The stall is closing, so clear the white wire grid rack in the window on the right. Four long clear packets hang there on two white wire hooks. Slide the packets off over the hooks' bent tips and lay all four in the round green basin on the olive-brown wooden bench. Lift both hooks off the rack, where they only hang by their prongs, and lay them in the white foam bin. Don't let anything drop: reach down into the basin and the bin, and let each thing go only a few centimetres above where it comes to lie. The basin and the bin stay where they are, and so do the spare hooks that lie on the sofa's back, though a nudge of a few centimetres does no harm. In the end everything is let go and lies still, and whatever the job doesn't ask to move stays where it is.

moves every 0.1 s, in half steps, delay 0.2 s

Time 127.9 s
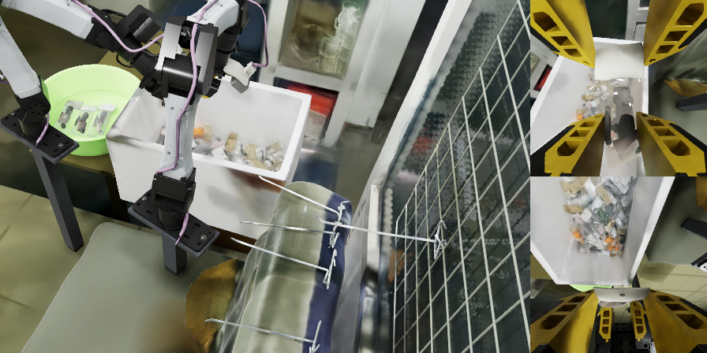C550 R485712493473596502486498401055 L471707492574567494492500400035

L498500496500502500495
L498500496500502500495
L498500496500502500505
hold
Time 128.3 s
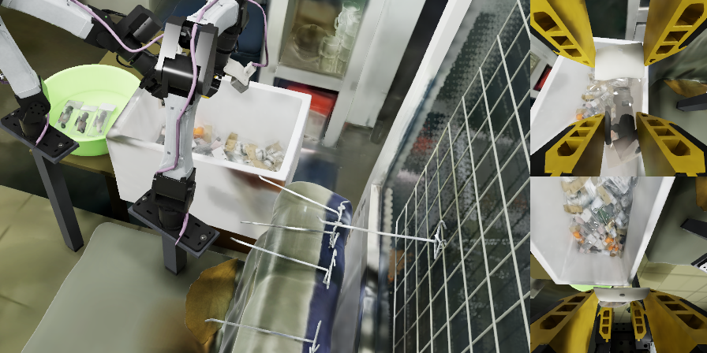C550 R485712493473596502486498401055 L471708492574567494492499400035

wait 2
R501500498502502501526
R501500498502502501526
R501500498500502500516
L507490504
R498500496 L508488506
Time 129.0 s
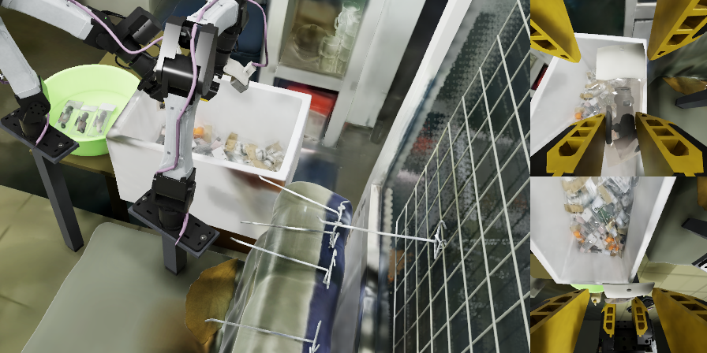C550 R485712494472596503486499401080 L470709491573568492490499400033

R499500494 L508488506
R513490477507502497500 L495488518499492497500
R527482460512504496500 L480490530498486499500
R540470443522506493500 L465492542500482500500
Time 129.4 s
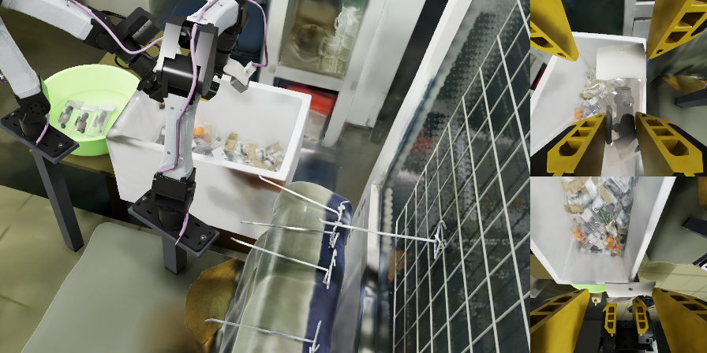C550 R485712494472596503485499401080 L470709491573568492490499401033

R551458440528506490500 L454502548498478503500
R554458437529504488500 L442514551496474509505
R552464432525504488500 L437524559496470514500
R549470437524500485500 L438522550497472512505
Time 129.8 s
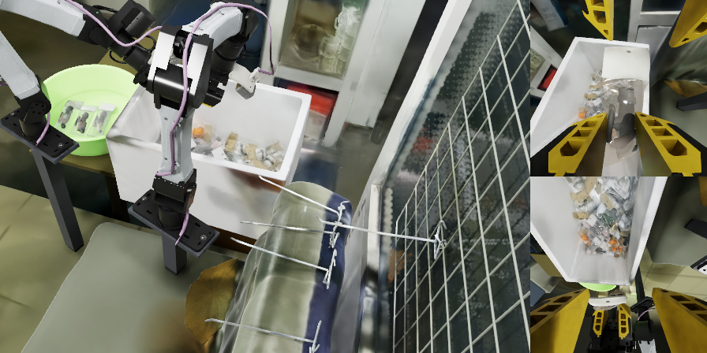C550 R490707486475596514479509403080 L466705495576565496495500400031

R548470438525500483500 L439520548497472512500
R545470439524498482495 L439520548497472512500
R545468436522498481495 L438520550497474512500
R542468437522496478490 L438520550497474512500
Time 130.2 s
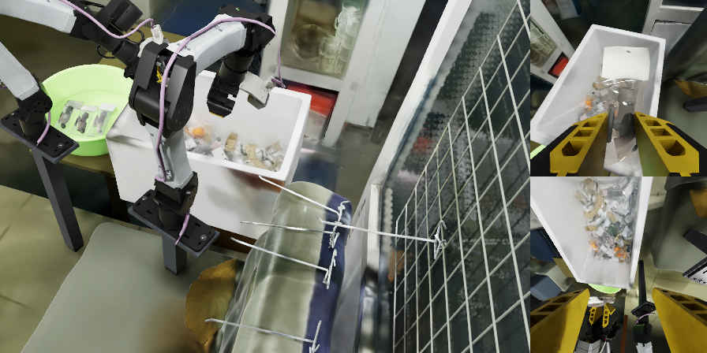C550 R499702475482595527473521406079 L459706503573568505509498400030

R539470434519496479490 L437520547497474512500
R535472432515496477490 L438520543497476512500
R535472432514496476490 L438520543497478512500
R534474431512494474490 L438520543497478512500
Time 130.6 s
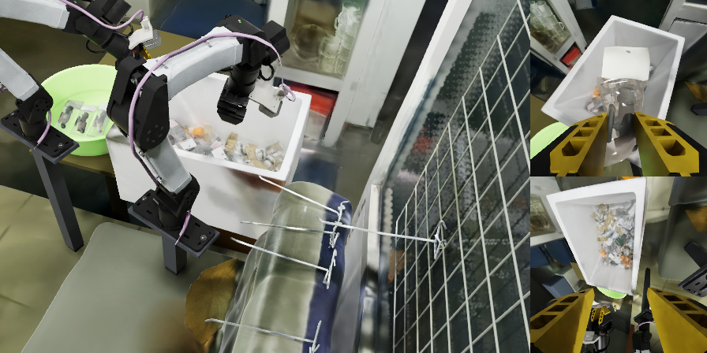C550 R508696465494592538471535411066 L451707512570570514522497403030

R532474430510494473490 L438520543497478512500
R529474431509494472494 L440518540495478511500
R528472432507492471500 L440518540496478509500
R527472434505492470500 L442518541496478509500
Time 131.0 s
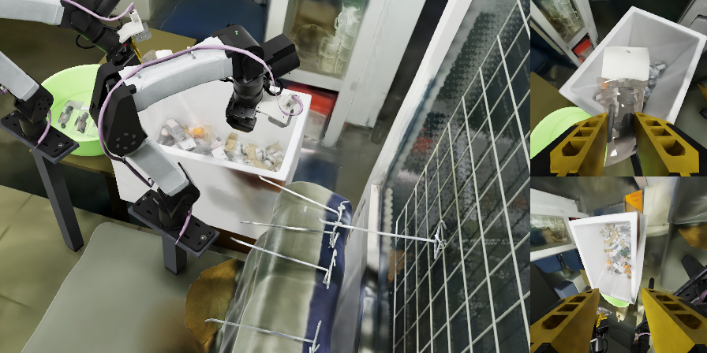C550 R515691453508589544470544415052 L443708520565572522535498406030

R527468434504492469500 L444518542496478509500
R529464435502490465500 L445522540494478508500
R529458435501490462500 L445524543492476509500
R529454435498490460500 L447528544492474509500
